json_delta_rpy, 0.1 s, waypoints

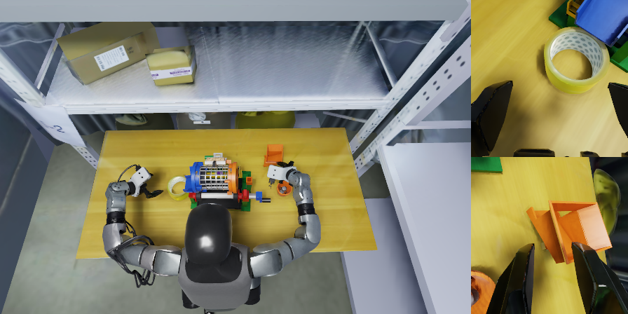R 389 -234 126, 64 34 -69, 77 -22 61, 28. L 311 262 123, 44 -61 -66, -81 -59 1, 80. Camera -82 -38 1116, 46 -2 -89, 0 -100 2

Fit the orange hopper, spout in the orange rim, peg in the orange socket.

{"right": {"position": {"x": 10.2, "y": 5.7, "z": -6.9}, "rotation": {"roll": -7.6, "pitch": 0.5, "yaw": 3.6}, "grip": 0.34}, "left": {"position": {"x": -0.1, "y": 2.8, "z": 1.0}, "rotation": {"roll": 0.6, "pitch": 0.3, "yaw": 0.8}}}
